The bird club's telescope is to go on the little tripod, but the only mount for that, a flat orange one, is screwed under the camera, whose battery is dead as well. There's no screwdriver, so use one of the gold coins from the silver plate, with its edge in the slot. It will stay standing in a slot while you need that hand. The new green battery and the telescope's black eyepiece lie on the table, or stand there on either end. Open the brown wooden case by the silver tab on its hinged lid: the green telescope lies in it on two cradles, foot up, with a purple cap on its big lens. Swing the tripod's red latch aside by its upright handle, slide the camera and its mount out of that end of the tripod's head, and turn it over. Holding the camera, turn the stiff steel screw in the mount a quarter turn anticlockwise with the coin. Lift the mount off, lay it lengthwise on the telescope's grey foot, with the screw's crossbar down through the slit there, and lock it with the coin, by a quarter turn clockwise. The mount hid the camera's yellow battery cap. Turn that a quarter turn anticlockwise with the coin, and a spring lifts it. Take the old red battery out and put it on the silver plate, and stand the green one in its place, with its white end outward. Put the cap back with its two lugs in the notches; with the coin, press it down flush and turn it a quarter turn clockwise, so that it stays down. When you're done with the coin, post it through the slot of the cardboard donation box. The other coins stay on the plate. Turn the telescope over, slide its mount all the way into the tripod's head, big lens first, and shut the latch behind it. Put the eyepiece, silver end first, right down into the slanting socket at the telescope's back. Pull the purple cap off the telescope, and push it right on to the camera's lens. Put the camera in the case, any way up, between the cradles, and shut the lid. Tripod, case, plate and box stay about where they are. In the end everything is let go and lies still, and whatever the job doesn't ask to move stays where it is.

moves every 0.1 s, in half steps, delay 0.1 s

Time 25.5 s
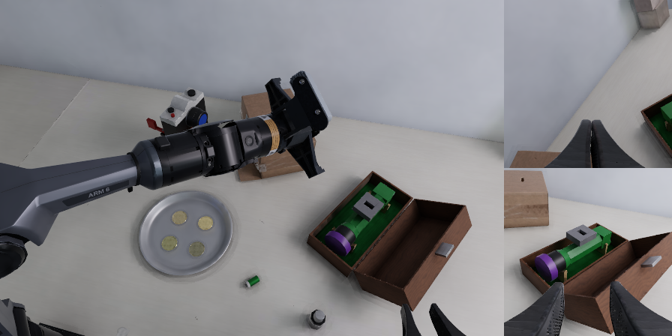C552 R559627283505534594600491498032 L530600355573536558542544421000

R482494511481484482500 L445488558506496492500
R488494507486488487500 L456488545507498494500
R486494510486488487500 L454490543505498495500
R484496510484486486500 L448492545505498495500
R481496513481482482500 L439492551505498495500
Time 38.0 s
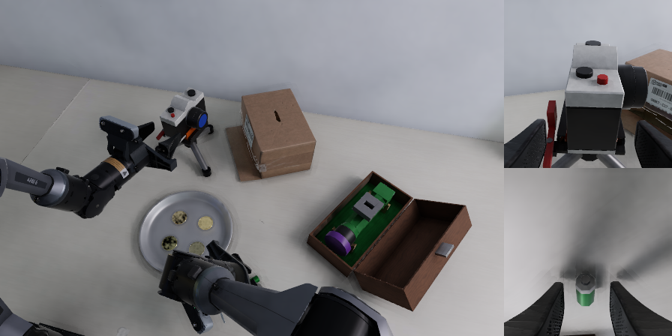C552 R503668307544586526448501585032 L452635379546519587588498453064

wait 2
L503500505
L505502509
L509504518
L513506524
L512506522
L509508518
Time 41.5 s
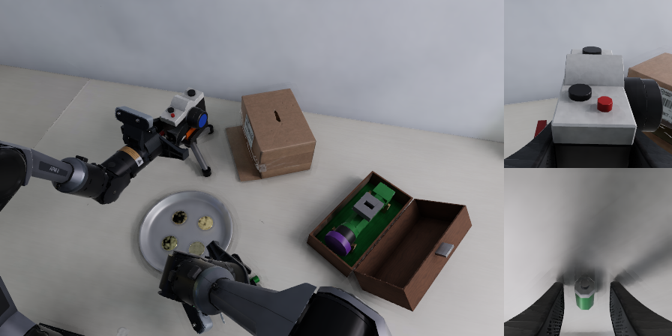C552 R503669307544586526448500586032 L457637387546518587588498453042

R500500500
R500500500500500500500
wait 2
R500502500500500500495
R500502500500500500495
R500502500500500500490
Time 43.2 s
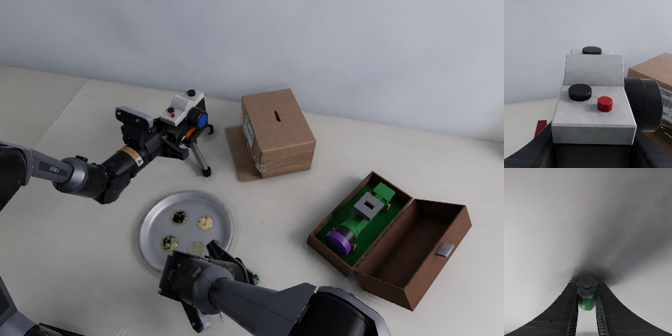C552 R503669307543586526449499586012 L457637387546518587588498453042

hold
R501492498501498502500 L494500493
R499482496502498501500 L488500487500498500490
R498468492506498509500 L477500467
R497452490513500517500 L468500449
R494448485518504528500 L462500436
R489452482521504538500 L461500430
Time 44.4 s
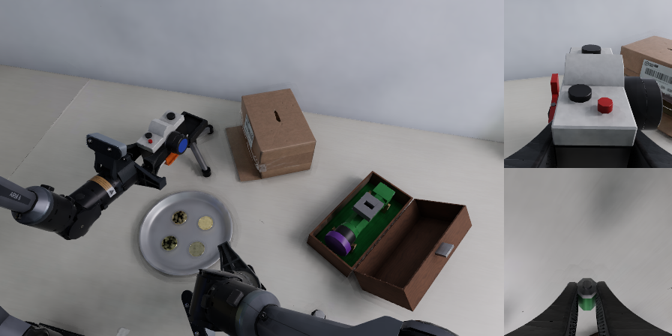C552 R502661302516591539462470587012 L447639365545527585589498454042

R484490525514506538500 L484418457506494490490
R483490529515506541500 L481400460507490488490
R479490528513508548500 L467418476498482484490
R475488523512508551500 L457446495490474484490
R473486514508506552500 L452472513483470482490
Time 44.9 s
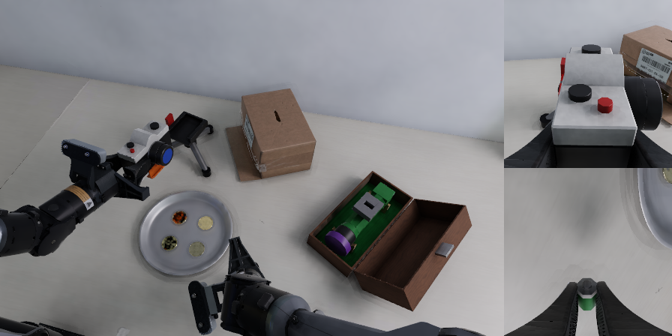C552 R500663306498589545476456586012 L442632356539534585591494460042

R473484507504504553500 L447478527482466480490
R472482495499504552500 L447474533484464477490
R472480489496502553500 L451468532486464477490
R471478477491502552500 L453466527487464476490
R473476470489500553500 L455468525487464476490
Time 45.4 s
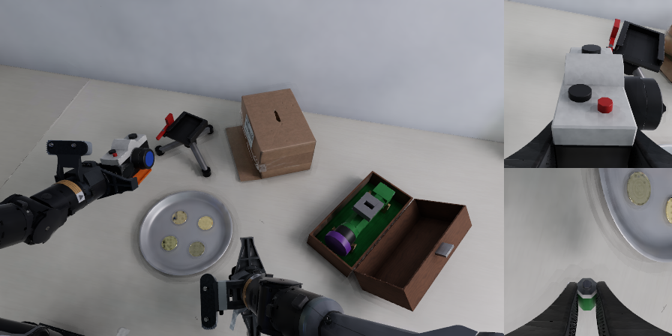C552 R496663305471585545495452588012 L431639356523553581597482485042

R475474461485500552500 L456468520487462476490
R476472457480500551500 L459468517487462476490
R474474449476498548500 L462466512487462475490
R475476447473496545500 L465466509487464476490
R472484456473496545500 L468466504487464476490
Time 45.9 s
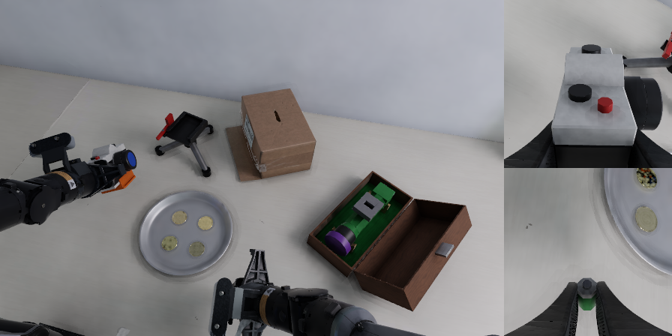C552 R492661297446577535511466593012 L422642355509569572595472515042

R470492465473496545500 L469466502487464476490
R468496480475498544500 L473466499487462476490
R468500490475500544500 L474466497486464479490
R471498501478504543500 L479464491486464479490
R475496507483506544500 L480464489486464479490
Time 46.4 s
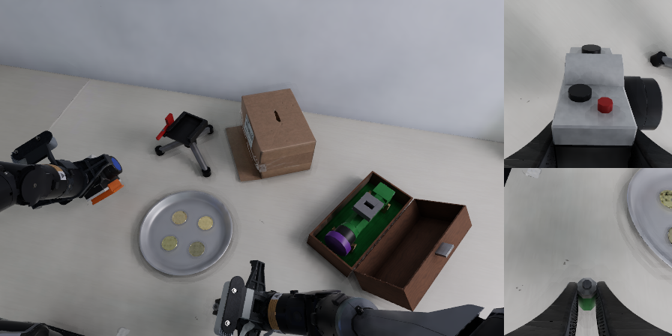C552 R486663291427565520518490598012 L416644351502582557583467544042

R484498509488506534500 L485464483486464477490
R488502507495504526500 L489464480486464477490
R493502506500502516500 L494462477484464477490
R497500505503500510500 L497462474484464477490
R499494504504500507500 L500460471481464476490
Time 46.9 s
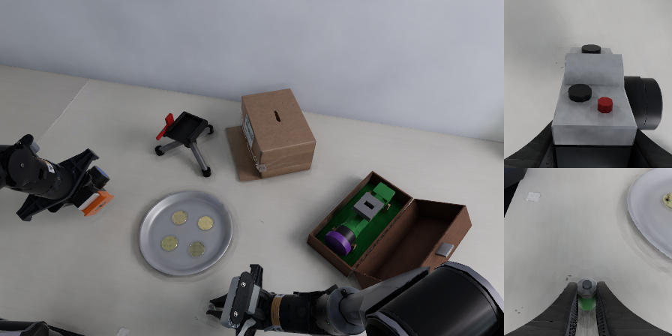C552 R483666292417554517522502597012 L413643343500592540566470569042

R499490502503500505500 L504460468479466477490
R499488502505500505500 L507456463479466477490
R499486502505500505500 L510456460477466477490
R499486502503500505500 L514462467477466477490
R499488502503500505500 L518470474475468478490
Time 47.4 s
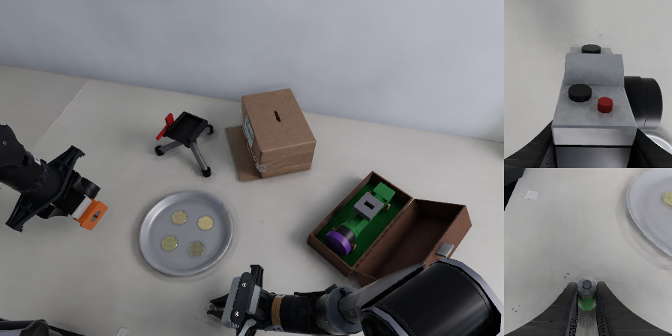C552 R483666292417553518522502597012 L413638334507598519542480588042

R499488502503500505500 L522494498473468478490
R498486501503500505500 L526516518473470478490
R499486502503500505500 L520516521481478484490
R499486502503500505500 L518516520487484489490
R499486502503500505500 L515514517492488492490
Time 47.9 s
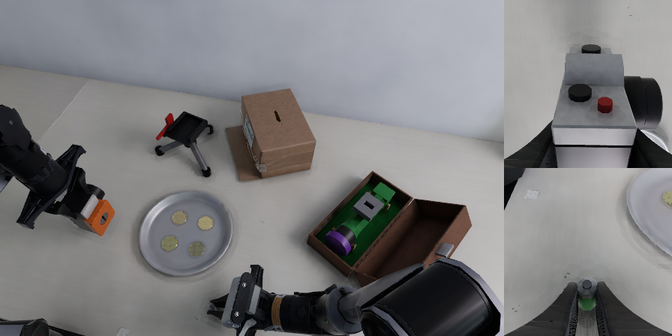C552 R483667292417553518522502597012 L416641335514599504526492596042

R499486502503500505500 L515514517492490492490
R499486502503500505500 L514510515494492493490
R498488501503500505500 L512506513498494494490
R498490501 L509504512499494496490
R498494501 L509504510
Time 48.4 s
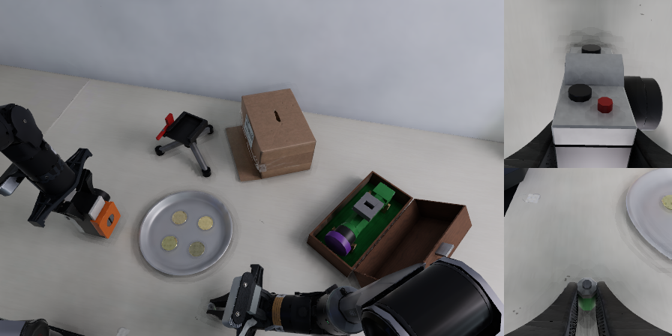C552 R483666292416552518522502597012 L417646336516599498522499598042

R499494502 L510504506499496496490
R501496502 L510504506
R500496500 L509504504499498496490
R500496500 L511500501
R500496500 L510496499
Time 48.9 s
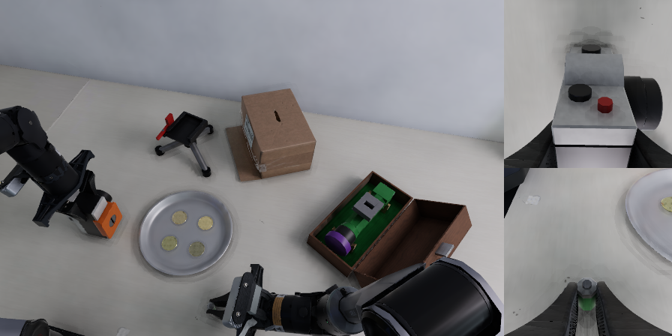C552 R483666292416551518522502597012 L417649337516599497521500598042

R499496502 L510492499
R499496502 L510492499
R499496502 L510492499
R499496502 L510492499
R499496502 L510492499
R499496502 L510492499
R499496502 L508492500
R499496502 L506494498
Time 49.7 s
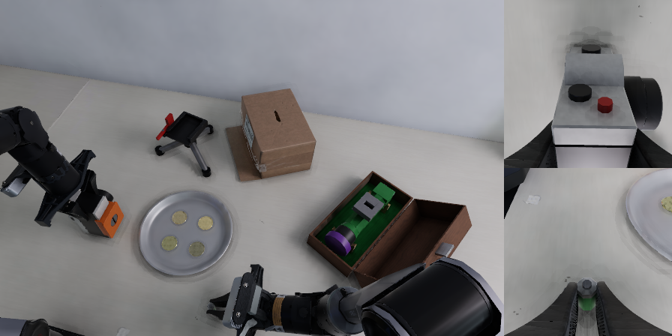C552 R483666292416552518522502597012 L417649338517599497520499598042

L504494499
L502494499
L501494498
L501494498
L501494498
L501494498
R498502499 L501494498
R497504497 L501494498
R497510497499498498500 L500494500
R497516495 L500496500
R498520492
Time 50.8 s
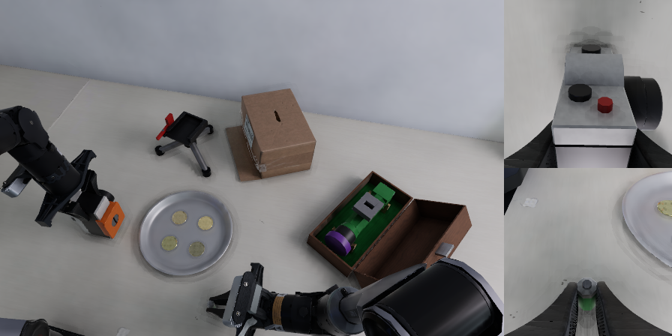C552 R483665293416551519523501597012 L418649337517598497520500598042

R498522492
R497520495
R497520495
R497518495
R497514495
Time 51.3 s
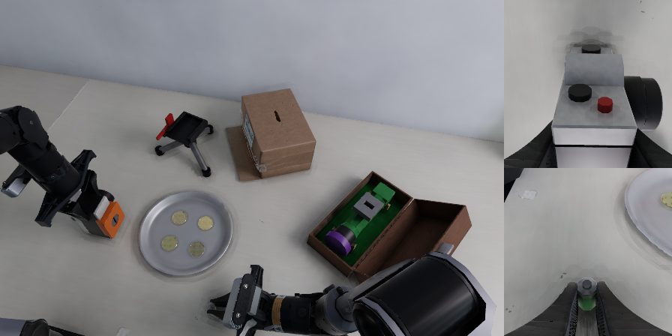C552 R483668293416551519522501597012 L418648337517598497520500598042

R498512494
R498508494
R497508495
R496508493
R498508492
R498508494
R498508494
R498510492
R498508492
R498508492
R498508492
R498508492
R498508492
R498508494
R499508496
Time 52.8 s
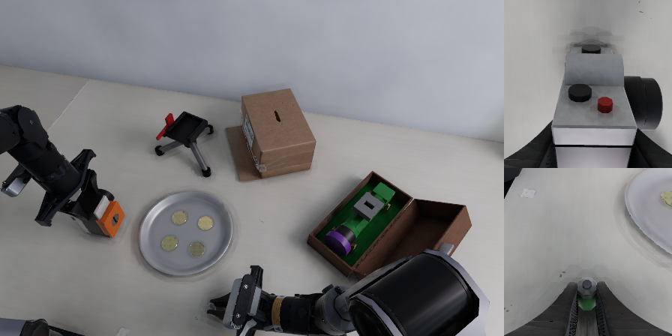C552 R483668293416551519523501597012 L418648338517598497520499598042

R501508496
R501508496
R501508496
R501508498
R501508496
R501508496
R501508498
R501508496
R501508498
R501508498
R501508498499500496520 L500500500500500500525
R501508496499500496520 L500500500500500500525
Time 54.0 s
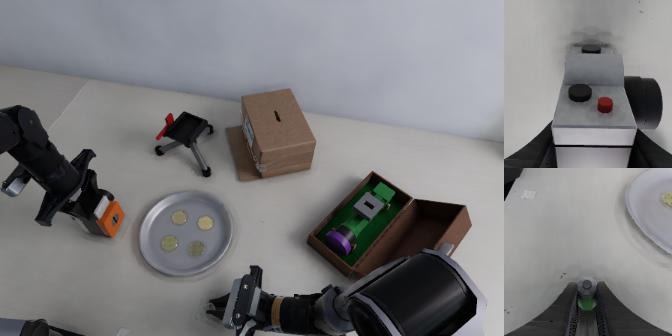C552 R482668293416551519522501597016 L418648338517598497520499598043

R501506498499500496512 L500500500500500500522
R503506497 L498510494496500501505
R504508499 L500512492
R504506499 L500510492
R504506499 L498510492
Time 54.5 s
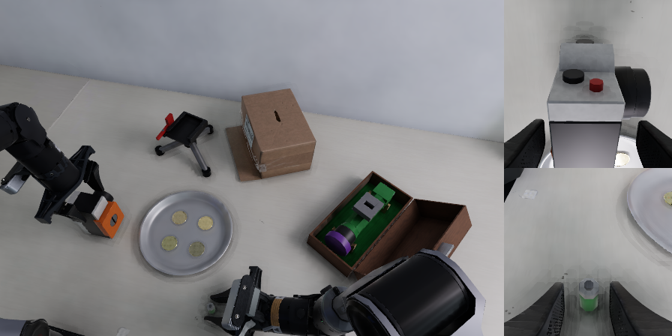C552 R482669292416551519522501597032 L418647339518598499519497598066

R504506499 L498512492
R504506499 L500512492
R510500499 L496502493498500501500
R516494500 L492492494502500499500
R526482495 L491472498508502500500
R535470493 L492454500515504500500
R534474489 L509452512521514501482
R528480490 L527458522523522502482
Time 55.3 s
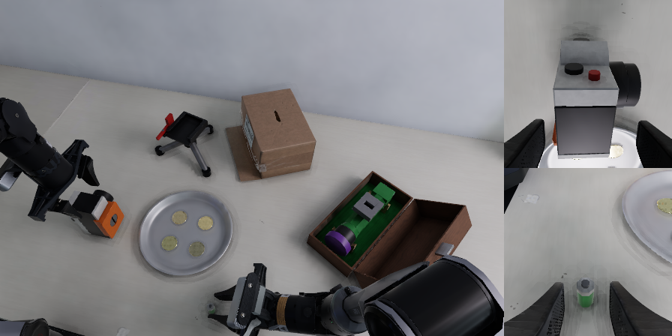C552 R485664292416550519522500598032 L417640339518598507520489597058

R519492493 L548470531526532505490
R513500494 L564476539528538505500
R511504495 L572478543533542506500
R512506497 L574478544535542505500
R510506497 L571484535531542506500
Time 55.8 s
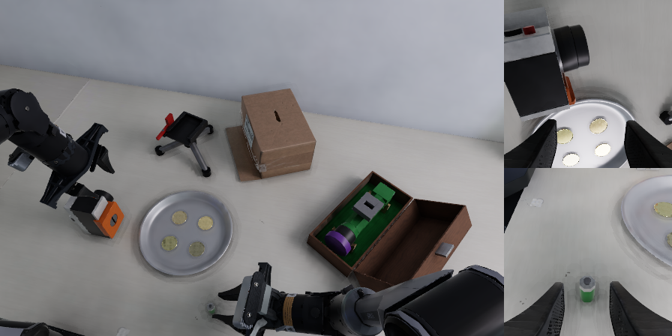C552 R486662292416550519522500598032 L428634344519596519540475588049

R510504497 L567490528525544508500
R510504497 L558504516518546512500
R510504497 L548518508512550513500
R509506495 L540532502507550517500
R508506498 L535540499503552520500
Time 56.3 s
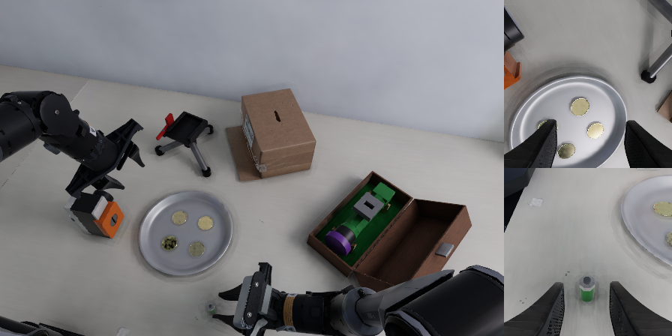C552 R487662292416551518522500598032 L441632347523594525564466569049

R508504498 L534542495501552520500
R506504498 L533540493501552518500
R506502498 L533540493503552518500
R506502498 L535540491503554518500
R506502498 L532542489503554518500
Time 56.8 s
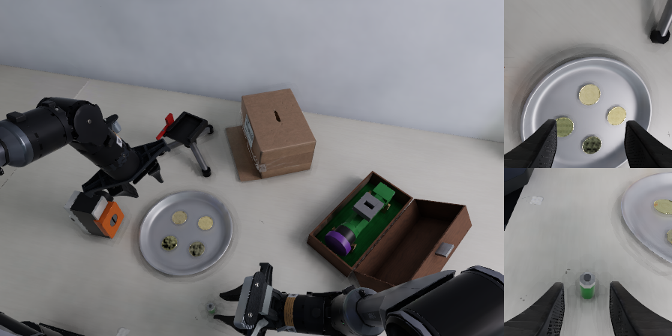C552 R487662292416551518522501598032 L449638344521596517586474544049

R506504498 L532542489502554516500
R506504498 L532542489502552516500
R504502499 L532540487502554516500
R503502497 L531540485502554516500
R503502497 L531540485502554516500
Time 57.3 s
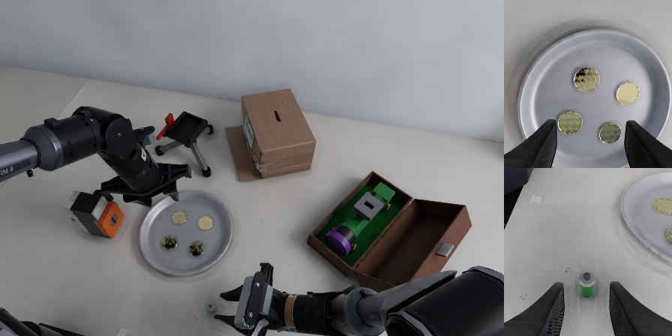C552 R487662292416551518522501598032 L457645340517598509598483508049

R504502499 L531542483502554514500
L529542484502554514500
L528540482502554514500
L528540480502554514500
L527540478501554512500
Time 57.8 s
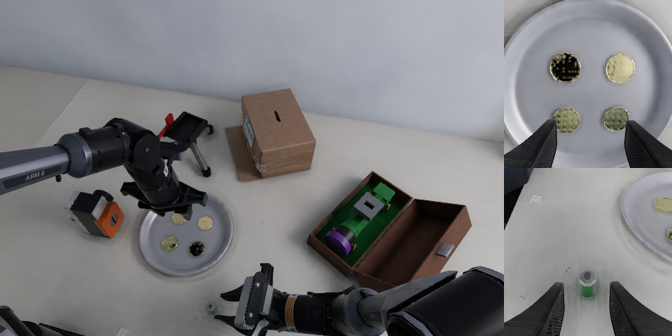C552 R487663292416551518522501598032 L463650335511599503596490474049

L525542479501554512500
L523540479503552512500
L520538482503548512500
L515532486503540510500
L511530489500534508500
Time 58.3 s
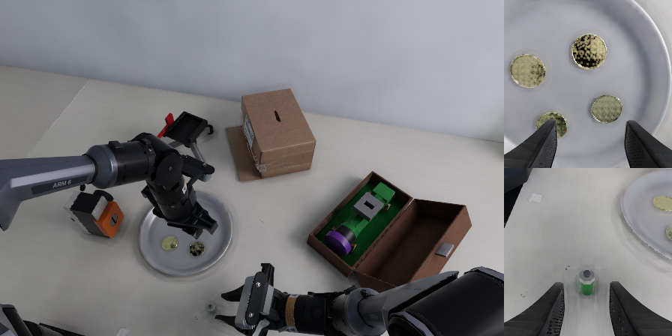C552 R488663291417552518522501598032 L468655331506600500585495448049

L510528491500530508500
L508526492502528506500
L508524492502526506500
L505522495502520506500
L502524493502520506500
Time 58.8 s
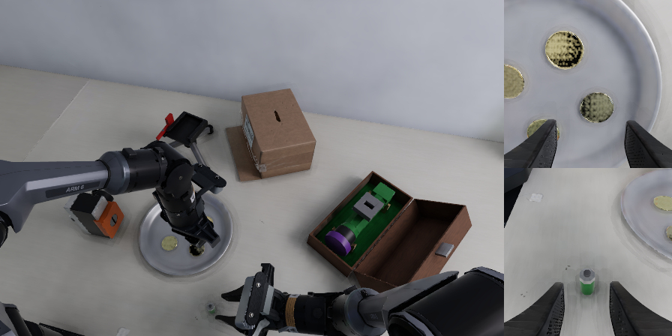C552 R488663291417552518522501598032 L470658328504600498576496435049

L504524493502520506500
L503522495502518506500
L499520498502512506500
L497516503501508504500
L497516503501508504500
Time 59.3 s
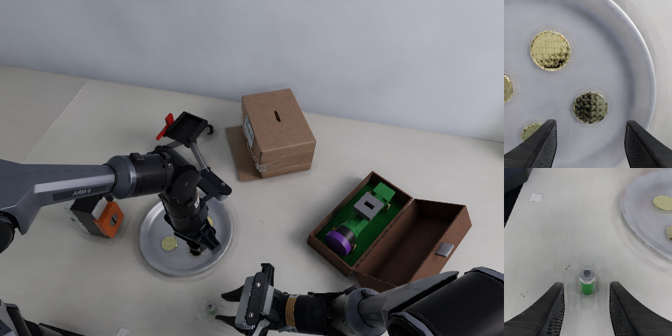C552 R488663291417552518522501598032 L471659327502600498571497430049

L497514503501506504500
L497514503501506504500
L497514503501506504500
L497514503501506504500
L497514503501506504500
L497514503501506504500
L499512502
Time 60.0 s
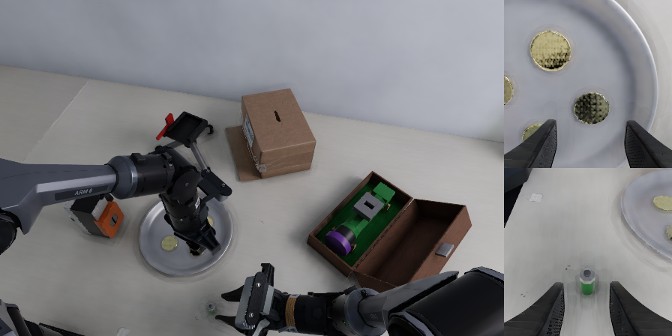C552 R488663291417552518522501598032 L471660327501600498570498429049

L501508502
hold
hold
hold
L499506498
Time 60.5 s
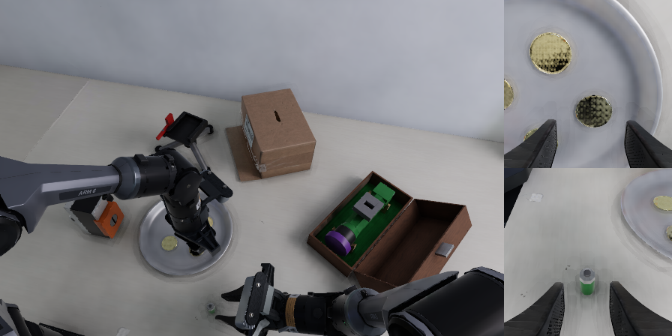C552 R488663291417552518522501598032 L471661327500600499569499428049

L499512496
L499516496
L497520495
L496522493
L496522493
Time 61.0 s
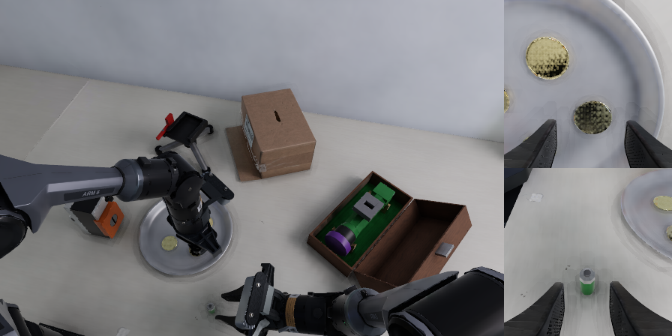C552 R488663291417552518522501598032 L472663327501600499569499427049

L496516493
L497516495
L497516495
L496520493
L496518493
